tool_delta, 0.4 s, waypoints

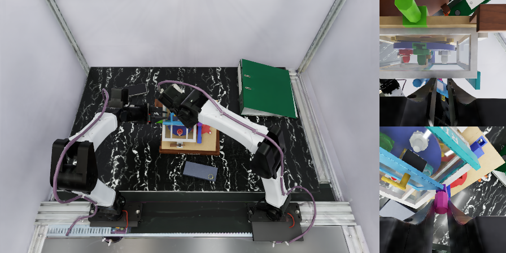R 9 765 487, 1 82 57, 76 -38 52, 17. L -113 787 523, 73 58 37, 3 -57 82, 16. Camera 968, -1 86 51, 100 1 0

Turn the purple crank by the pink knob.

R498515505499498548493 L500500500500500500501
